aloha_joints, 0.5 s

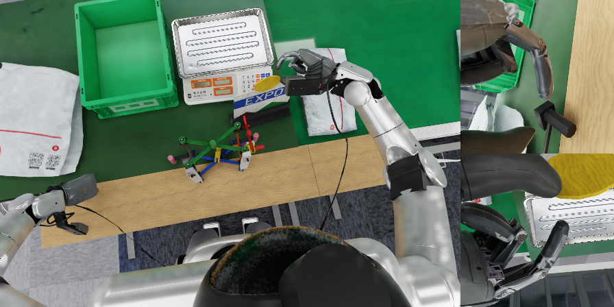R joints -55 -30 44 -70 11 26 -17, 516 -175 305, -2 68 -73, 97 19 16, 25, tips 66 138 105, 67 144 131, 26 100 80, 23 99 84, 8 124 87. L joints -37 60 -75 -66 -88 24 -24, 304 493 42, 40 34 -85, -18 94 28, 25, tips 40 -133 112, 23 -137 146, -11 -109 87, -17 -111 85, -26 -133 88. Camera 155 10 1008, 22 -3 -98, -13 -99 0
[-0.654, 1.047, -1.316, -1.144, -1.529, 0.424, -0.426, 0.24, 0.040, -0.133, 0.112, 0.023, -0.137, 0.146, -0.011, -0.109, 0.087, -0.017, -0.111, 0.085, -0.026, -0.133, 0.088, -0.959, -0.530, 0.766, -1.217, 0.198, 0.446, -0.290, 0.24, 0.066, 0.138, 0.105, 0.067, 0.144, 0.131, 0.026, 0.100, 0.080, 0.023, 0.099, 0.084, 0.008, 0.124, 0.087]

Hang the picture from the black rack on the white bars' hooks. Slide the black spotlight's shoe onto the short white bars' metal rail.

[-0.667, 0.955, -1.321, -0.956, -1.548, 0.522, -0.428, 0.22, 0.040, -0.133, 0.111, 0.022, -0.136, 0.145, -0.011, -0.109, 0.087, -0.017, -0.111, 0.085, -0.026, -0.133, 0.088, -0.943, -0.491, 0.783, -1.183, 0.228, 0.409, -0.298, 0.23, 0.066, 0.138, 0.105, 0.067, 0.143, 0.131, 0.026, 0.100, 0.080, 0.023, 0.099, 0.084, 0.008, 0.124, 0.087]
